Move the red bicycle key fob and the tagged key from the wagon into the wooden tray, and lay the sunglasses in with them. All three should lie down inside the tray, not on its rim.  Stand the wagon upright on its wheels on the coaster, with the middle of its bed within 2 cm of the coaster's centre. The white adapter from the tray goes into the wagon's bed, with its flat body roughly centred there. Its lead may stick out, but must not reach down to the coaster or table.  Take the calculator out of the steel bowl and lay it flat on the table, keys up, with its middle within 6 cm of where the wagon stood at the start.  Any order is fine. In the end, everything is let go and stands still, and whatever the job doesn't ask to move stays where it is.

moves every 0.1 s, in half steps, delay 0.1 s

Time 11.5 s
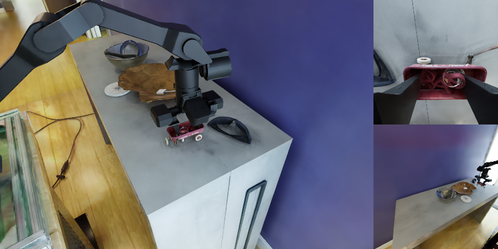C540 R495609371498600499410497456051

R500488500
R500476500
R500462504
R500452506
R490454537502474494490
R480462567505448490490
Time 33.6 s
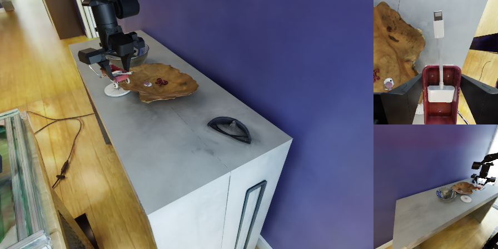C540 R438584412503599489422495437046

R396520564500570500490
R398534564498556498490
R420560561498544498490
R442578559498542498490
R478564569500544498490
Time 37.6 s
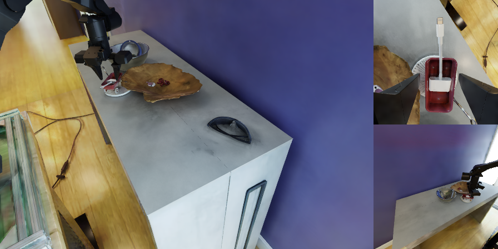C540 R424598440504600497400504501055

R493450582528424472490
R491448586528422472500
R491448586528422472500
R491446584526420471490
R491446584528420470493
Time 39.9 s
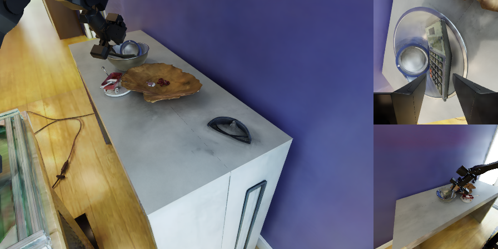C540 R422590482512583554469555422037

R507532514
R503526514
R505520514
R502510508498500500491
R500500504498500500491
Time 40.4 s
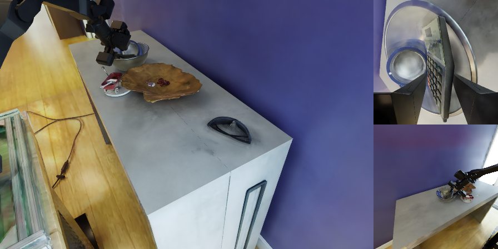C540 R423596484513583554469556423034

R500496500
R500494500
R500496500500500500471
R500498500500500500472
R500498500502500500483
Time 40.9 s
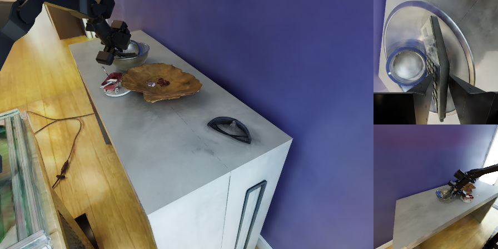C540 R423595485513583554469555422018

R500500500500500500483
R502500500500500500483
hold
hold
hold
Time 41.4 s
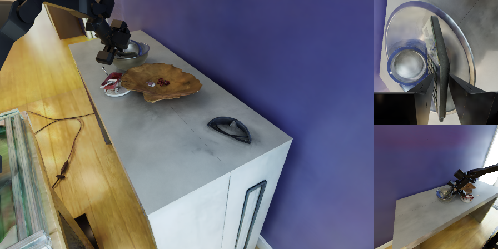C540 R423595485513583554469555422017

R500480500
R500458500
R500424502
R500400502504500498490
R507388486506502496490
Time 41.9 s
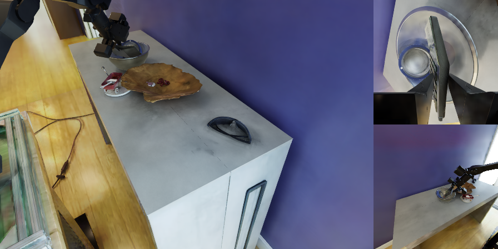C540 R423586485513583554469555422017

R518388473506506496490
R533400442502510496490
R547410415500512496490
R561448389502520494490
R567478382505526490490
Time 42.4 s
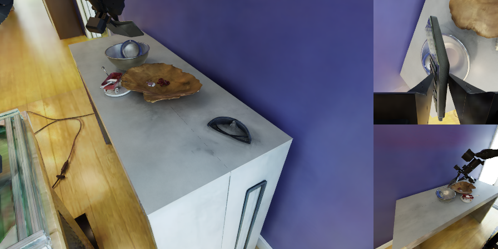C540 R431561472519581555466558426017

R569506378507528490490
R567514376507526490490
R567522376507526490490
R567524376507526490490
R567522378507524490490
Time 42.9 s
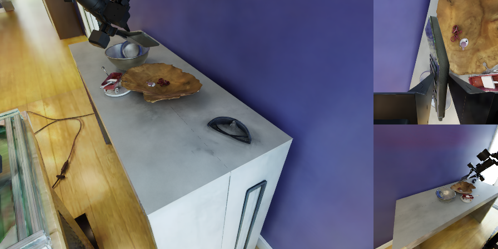C540 R448562441538576552455565439016

R567520378507524490490
R567522378505524490490
R567524376505524490490
R567524376507524490490
R565524378507524490490
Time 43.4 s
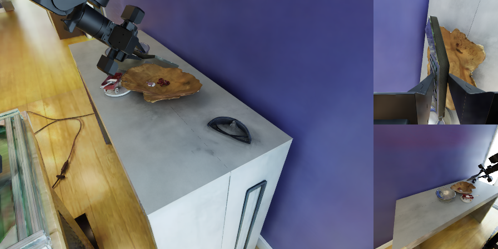C540 R465568410555570545449571452016

R565532380507528488490
R565538382507530488490
R558562391505522490490
R554580401502514494490
R538590426502510496490
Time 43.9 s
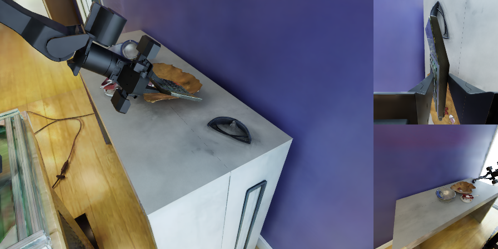C540 R481579380569563535446578468016

R529590444502510496490
R518574469502506496490
R511556479
R504542492
R502540498
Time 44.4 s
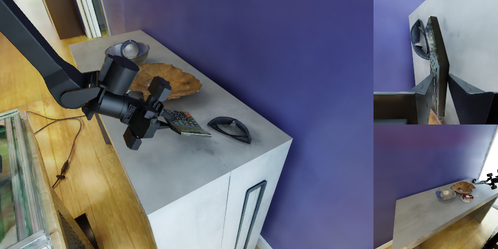C540 R486598370573561532446579472016

R502526502500502502517
R504514502498502502517
R506510504498500502534
R506510502498500504516
R506508502498500504527
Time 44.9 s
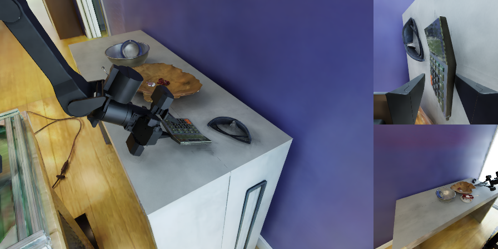C540 R487603370571562532445578471054

R504506502498500504514
R504502502500500504527
R504498502500500504515
R504498502500500502509
hold
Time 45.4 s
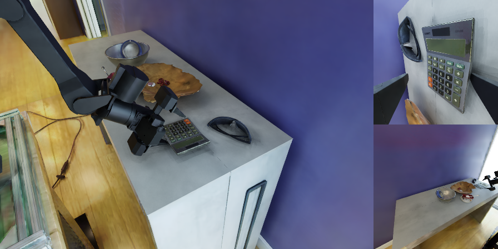C540 R488604371569565531442576470087

hold
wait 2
R482498491
R465498484
R471472488
R488440495
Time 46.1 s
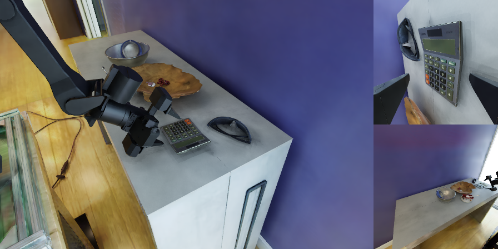C540 R484603369570565531442576471085

R535450518480478503483
R572476536460458506483
R599488552450446507475
R605496554449444509490
R601498552451448509474
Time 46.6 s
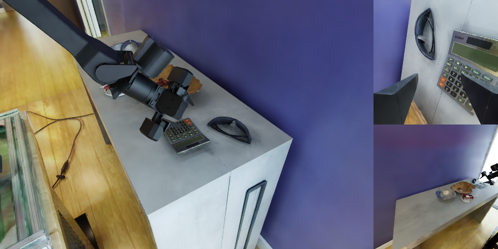C540 R498596376557576531452561438051

R591498547455452509494
R566500534467466508485
R545498523478476505500
R521502509490488501495
R506500504
